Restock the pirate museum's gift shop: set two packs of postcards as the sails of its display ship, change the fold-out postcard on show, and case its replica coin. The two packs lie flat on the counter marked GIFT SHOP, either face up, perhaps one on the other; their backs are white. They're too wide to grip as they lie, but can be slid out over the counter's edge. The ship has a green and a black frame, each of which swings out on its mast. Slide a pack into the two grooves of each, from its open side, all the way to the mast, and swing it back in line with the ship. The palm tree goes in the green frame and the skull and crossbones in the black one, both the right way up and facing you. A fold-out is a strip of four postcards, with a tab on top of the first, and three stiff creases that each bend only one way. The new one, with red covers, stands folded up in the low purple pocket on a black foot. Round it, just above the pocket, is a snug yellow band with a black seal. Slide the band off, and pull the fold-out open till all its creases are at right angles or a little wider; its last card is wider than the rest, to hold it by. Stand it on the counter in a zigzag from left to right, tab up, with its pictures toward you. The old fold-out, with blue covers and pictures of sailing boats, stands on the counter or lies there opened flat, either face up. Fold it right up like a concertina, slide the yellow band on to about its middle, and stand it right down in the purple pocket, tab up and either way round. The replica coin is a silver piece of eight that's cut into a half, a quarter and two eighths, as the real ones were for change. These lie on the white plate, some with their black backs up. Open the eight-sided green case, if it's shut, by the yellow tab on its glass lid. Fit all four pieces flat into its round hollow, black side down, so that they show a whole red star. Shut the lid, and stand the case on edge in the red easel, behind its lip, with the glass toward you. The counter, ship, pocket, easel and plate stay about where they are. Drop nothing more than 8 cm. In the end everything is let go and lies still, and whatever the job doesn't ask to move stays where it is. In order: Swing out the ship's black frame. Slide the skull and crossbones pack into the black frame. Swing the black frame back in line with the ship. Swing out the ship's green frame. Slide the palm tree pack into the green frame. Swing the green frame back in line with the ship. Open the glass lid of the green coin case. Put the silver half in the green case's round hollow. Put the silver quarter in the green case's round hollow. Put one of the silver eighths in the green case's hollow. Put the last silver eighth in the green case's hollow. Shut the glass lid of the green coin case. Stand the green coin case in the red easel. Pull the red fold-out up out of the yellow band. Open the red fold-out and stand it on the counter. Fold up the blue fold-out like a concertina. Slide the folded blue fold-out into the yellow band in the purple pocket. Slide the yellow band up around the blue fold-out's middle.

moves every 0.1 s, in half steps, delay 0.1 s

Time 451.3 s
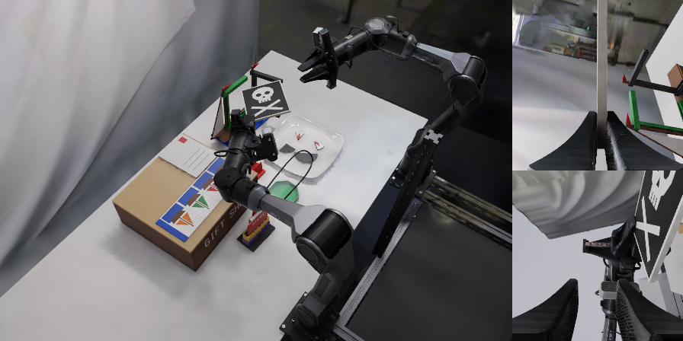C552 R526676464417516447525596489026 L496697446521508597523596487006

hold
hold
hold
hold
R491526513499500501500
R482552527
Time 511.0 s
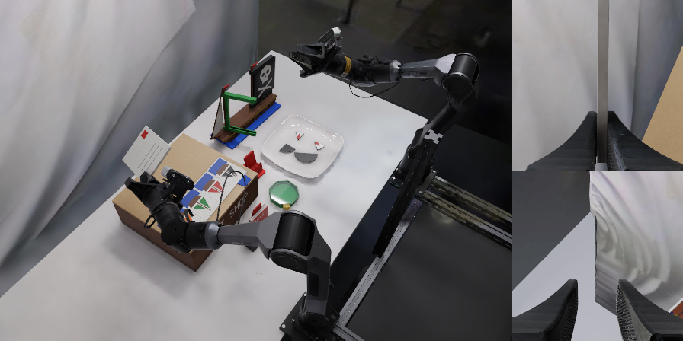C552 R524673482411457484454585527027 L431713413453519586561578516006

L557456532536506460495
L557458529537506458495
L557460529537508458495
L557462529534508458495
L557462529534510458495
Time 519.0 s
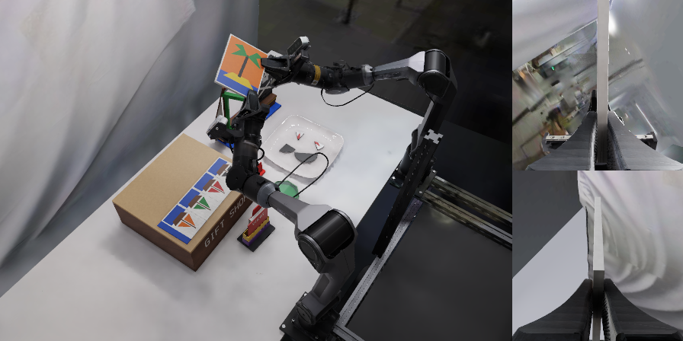C552 R502676474410460481456585528006 L493682450507472596545415472006

R500500500500500500495
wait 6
L500498500499500501514
L500500500499500501514
L500500500500500500510
R501496499 L500504500
R503496497 L500504500
R501496499 L500504500
R501496499 L498506490500500500508
R501496499 L499510480500500500508
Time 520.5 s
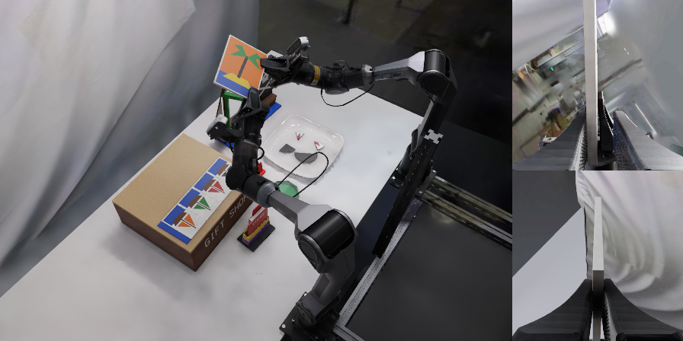C552 R502676474410460482457586528006 L493681450507471596545415471021

R508500500 L498510482
R516504501 L497508489
R529516507504502498495 L499524480494498497500
R542524510510504498495 L501540469493496493500
R538526518519508493495 L507562474488496484500
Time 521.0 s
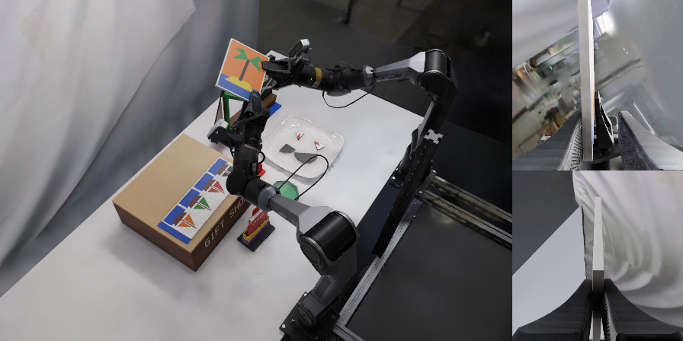C552 R504679474409462482458586528006 L494683447507472596544415472026

R530526521526512491495 L512578484486496477500
R522524517528512490495 L511578491487494475500
R521528516529514488495 L512582495486494474500
R524532516529516488495 L514586496484492473500
R524532516528516490495 L511584497483492474500
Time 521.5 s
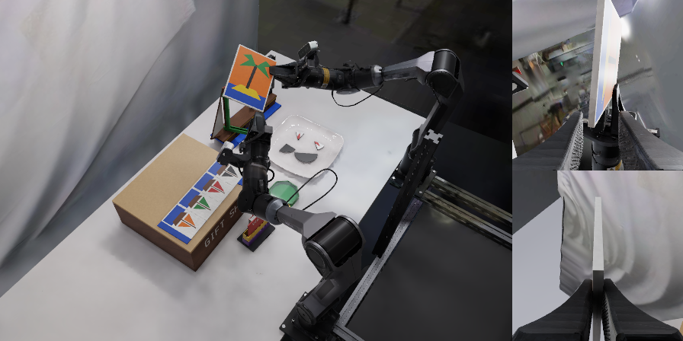C552 R509685477406472483467583545006 L497698443502479598530407480026

R524536516529518491495 L511588497481492473500
R525538514529518491495 L511590497481492473500
R525538514529518491495 L511588497481492473500
R528538517526518491495 L510594498480492471500
R528540520526520491495 L510602498478492470500
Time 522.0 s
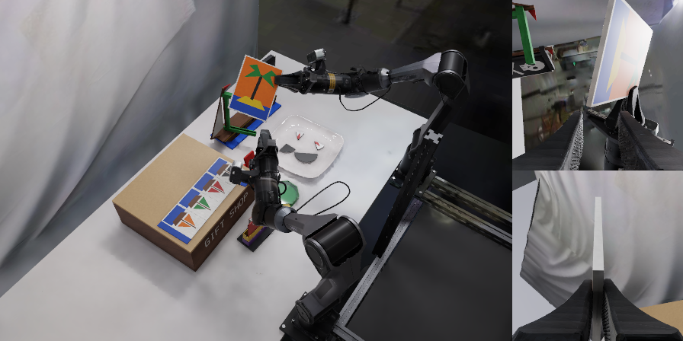C552 R512695479402483488479574564006 L501713442496489599513401489026

R528538520526520491495 L511600499478492470500
R530550521529520488495 L506572500485494481500
R531562520532520485495 L499542499490496491500
R525546514523516489495 L499524499493498496500
R524550516525514487495 L499518499
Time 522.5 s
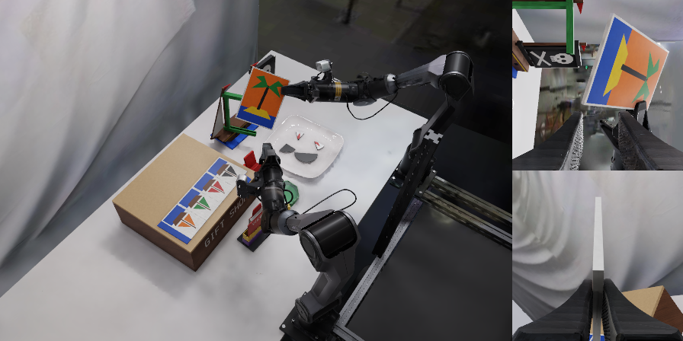C552 R518707482400494498494561579006 L503725442491498600499400498026

R526556516527514484495 L499518499
R523546513523512489495 L499518499
R522554514525512484495 L499518499
R524560516527514484495 L499514499
R521550513523510486495 L500508500
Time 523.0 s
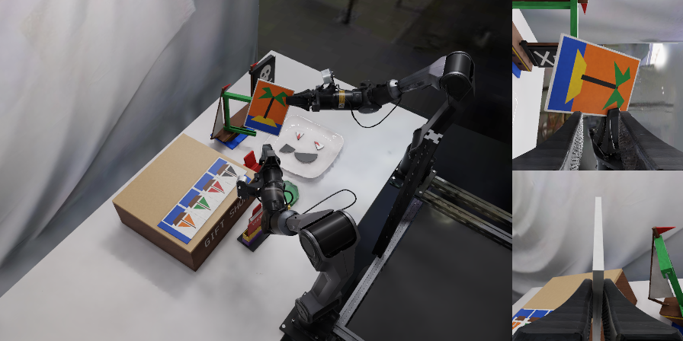C552 R522718484400505506508545589006 L503727442491499600498400499026

R519560515525512484495
R518570519527514481495
R515560516525512484495
R512556519523512486495
R510550519523512489495
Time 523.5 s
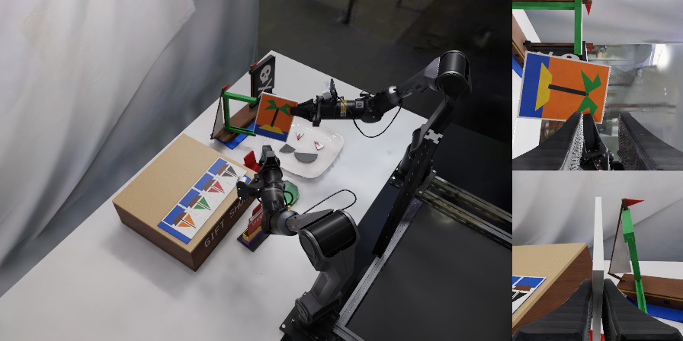C552 R525732487403516516520527594006 L503728442491500600498400500026

R510548519525512490495
R508532512518508495495
R506524511514506496495
R505520510513506498495
R505522510513506498495
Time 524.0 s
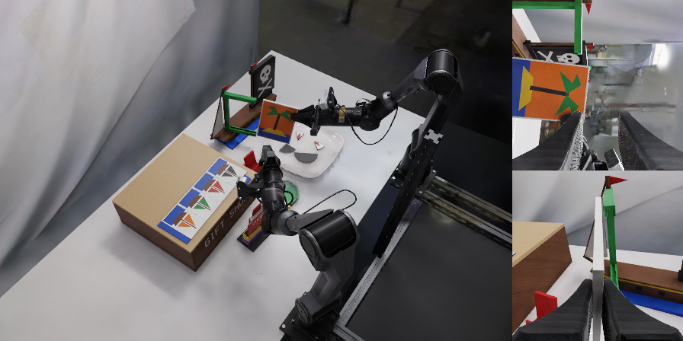C552 R527740490405520524527512596006 L503728442491500600498400500026

R505520510511506497495
R506516508510504498495
R505514507507504498495
R505514507507504498495
R505514507507504498495
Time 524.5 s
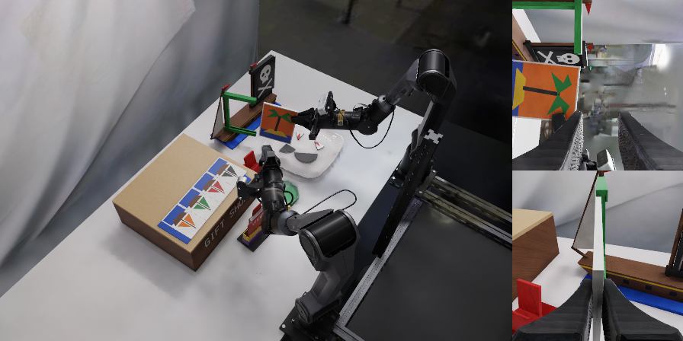C552 R527745491407522528530504595006 L503728442491500600498400500026

R504510504506504500495
R504504501
hold
hold
hold
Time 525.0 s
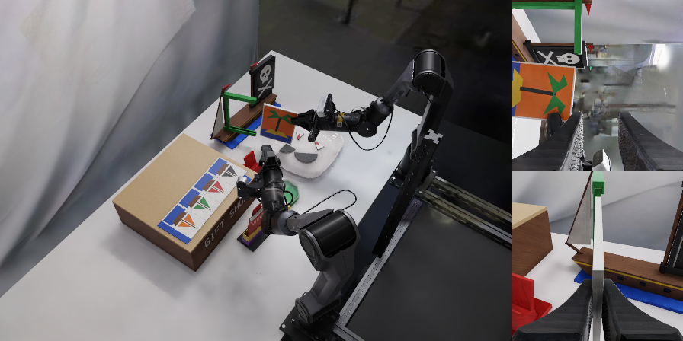C552 R527747492407522530531501595006 L503728442491500600498400500026

hold
hold
hold
hold
R496500502
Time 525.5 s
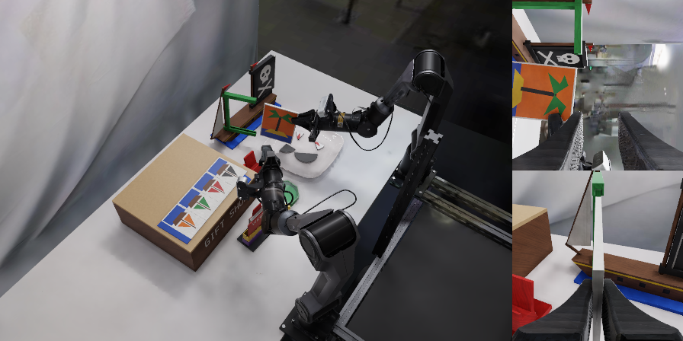C552 R528746492407521531532501595006 L503728442491500600498400500026

R490500505
R486498506
R483494507
R482494505500498500495
R482496505
R485498505
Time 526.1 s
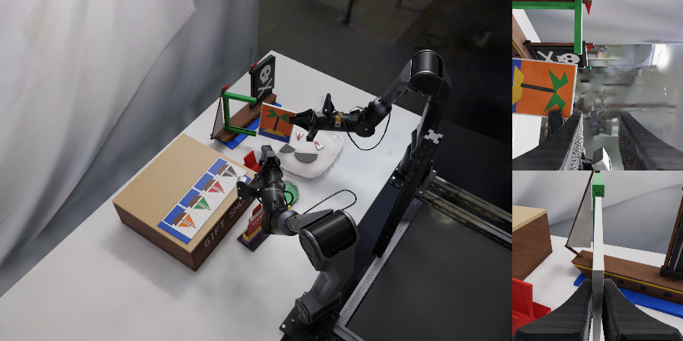C552 R526746492407521531532501595006 L503728442491500600498400500026

R485498505
R485498505
R485500505
R486500504
R488500505
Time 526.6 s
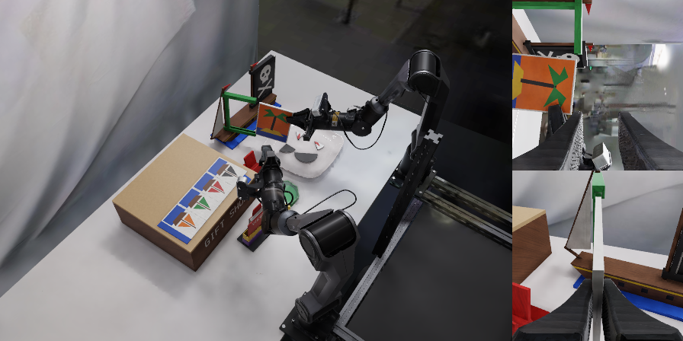C552 R523747493407522531532501595006 L503728442491500600498400500026

R489502503
R489504503
R490506502
R492508503
R495506503
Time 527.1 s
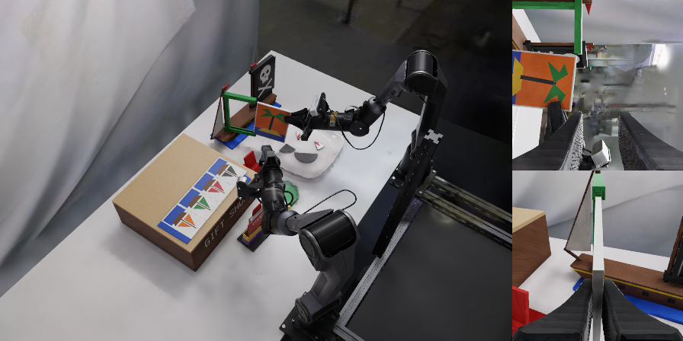C552 R522747493407521531532501595006 L503728442491500600498400500026

R496506502
R495504503500498494495
R492502503498498493495
R492502503498498490495
R492500503497500489495
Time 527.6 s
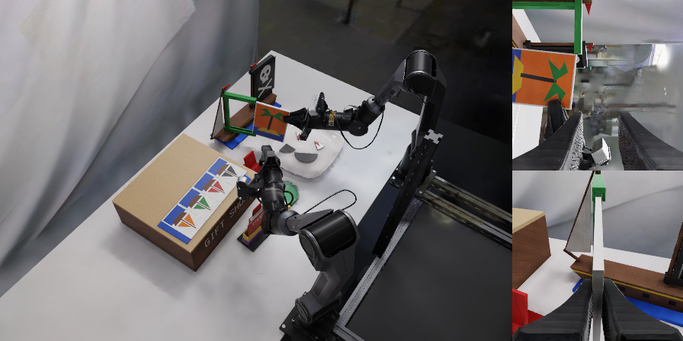C552 R521747494407521530531501595006 L503728442491500600498400500026

R493500502497500489495
R493500502497500489495
R493500502497498489495
R495500503497498489495
R495500503497500489495
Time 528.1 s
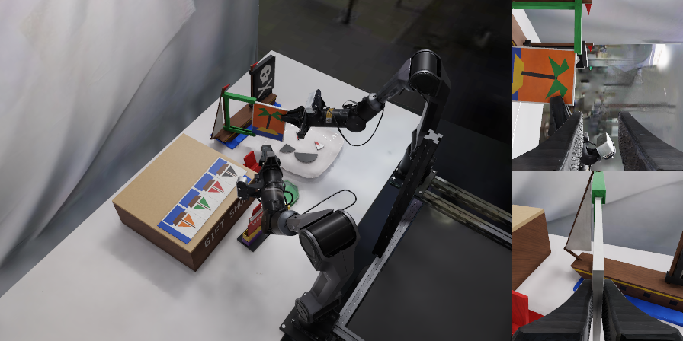C552 R519745494408526530531501595006 L503728442491500600498400500026

R495498503498500487495
R496500502498500490495
R500504500498500493495
R501504501
R501504501
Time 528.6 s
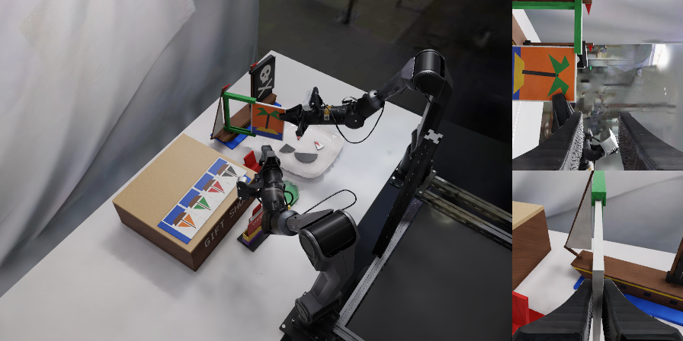C552 R518745494409529529531501595006 L503728442491500600498400500026

R503504500
R503504500
R503504500
R501504501
R501506501
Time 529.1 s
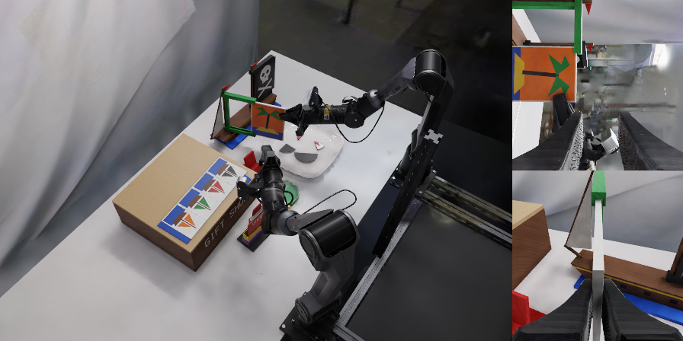C552 R518744494409530529531501595006 L503728442491500600498400500026

R501504501
R501504501
R501504501
R501504501
R488502505
R471502509
R458500514
R453500514
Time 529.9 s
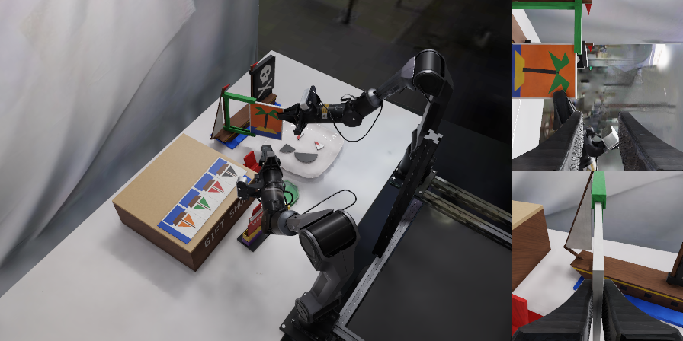C552 R516744495409531529531501595006 L503728442491500600498400500026

R453500514
R453500514
R453498514
R450498514503502503495
R454498513
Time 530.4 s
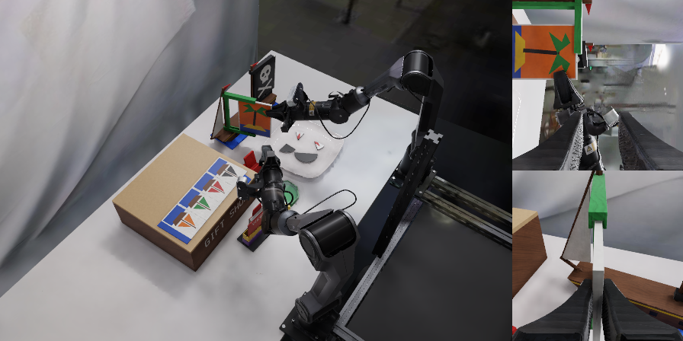C552 R506744498410532529531501595006 L503728442491500600498400500026

R457498512
R464498508
R468498506
R478498504
R483498504
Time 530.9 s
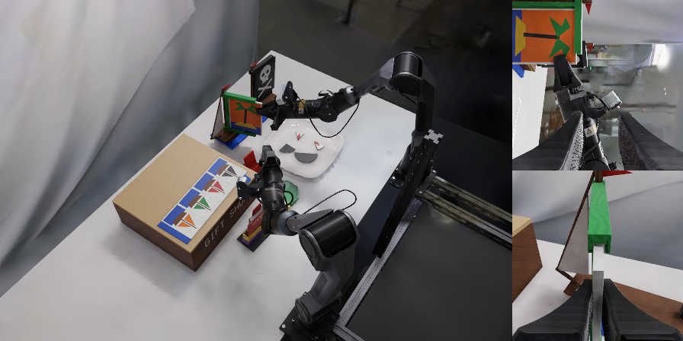C552 R499744500410531530532500595006 L503728442491500600498400500026

R489498501
R489498501
R490498502500500503514
R492498500
R492498500
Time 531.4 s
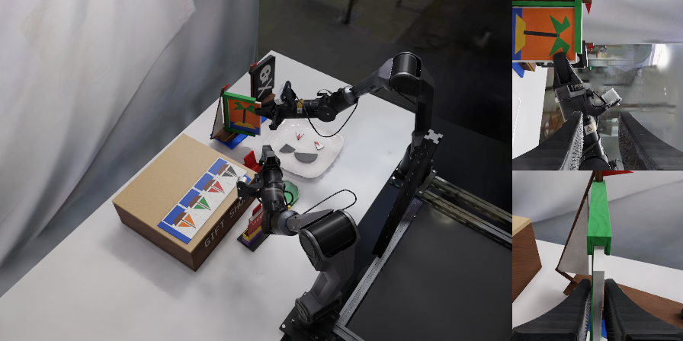C552 R499745500410532530532500595013 L503728442491500600498400500026

R492492500502500504491
R493490499502500504491
R496492499
R497494497
R499496499
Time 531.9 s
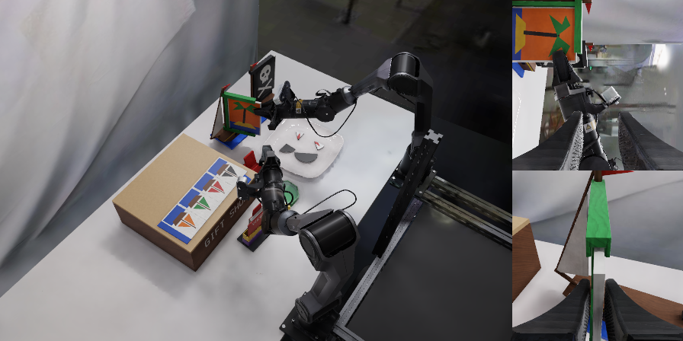C552 R498745501410532531532501595010 L503728442491500600498400500026

hold
R500498497501498501509
R498500496500498500509
R526502489500498500505
R554504481
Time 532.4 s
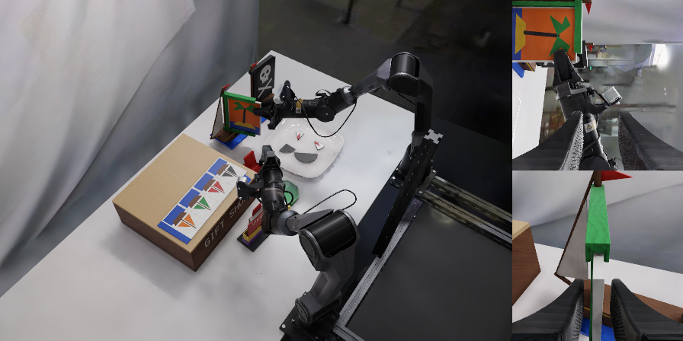C552 R498744501410530531532500595018 L503728442491500600498400500026

R555502477
R540496477
R513492461501492501500
R497492446501490501500
R495492458500498500500
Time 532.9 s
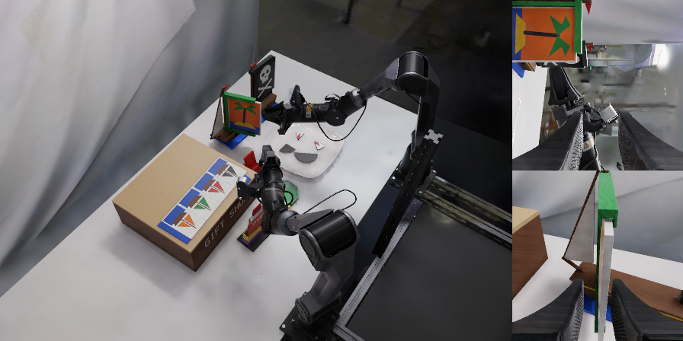C552 R505745496409531529530500595019 L503728442491500600498400500026

R499494477500506500500
R503492497499508501500
R503492505499506501500
R485490511500504503491
R465488515500502503491
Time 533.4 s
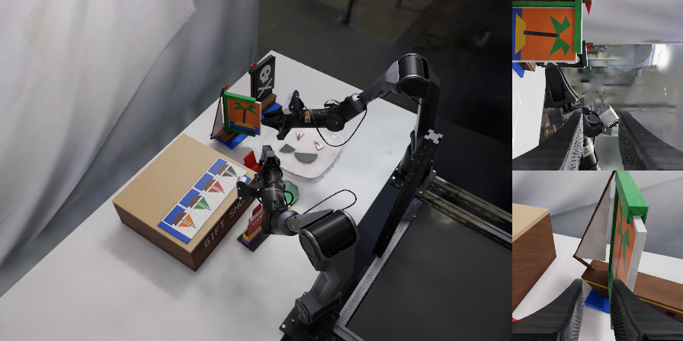C552 R504745492410531530532500595017 L503728442491500600498400500026

R449492521501502501485
R445500526500502497489
R473508543498504496500
R499508555498508496500
R518508564498506496500
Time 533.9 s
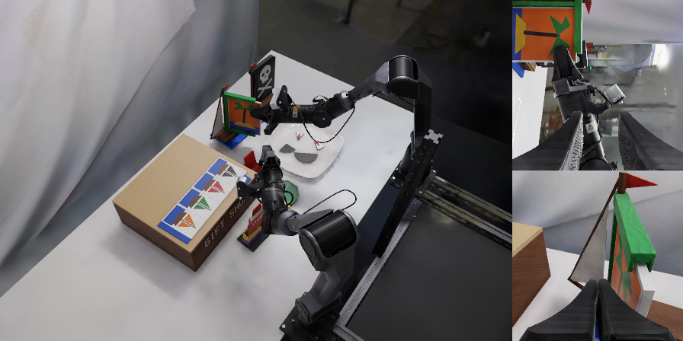C552 R495743497410529532534500594000 L503728442491500600498400500026

R519506563
R519506563
R519506560
R512506559
R506506559
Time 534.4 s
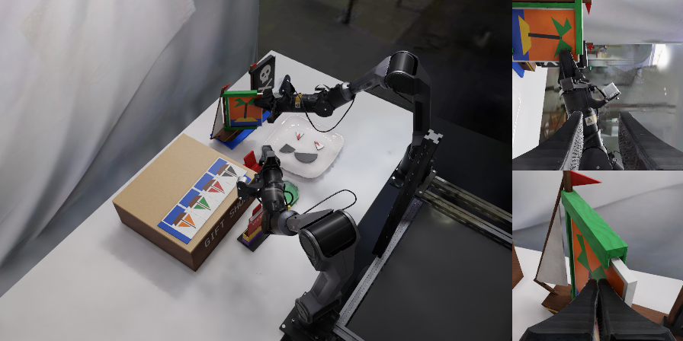C552 R498743509411529534535500594000 L503728442491500600498400500026

R498506557497498497500
R490506556
R483506552497496497500
R477504549
R473504543
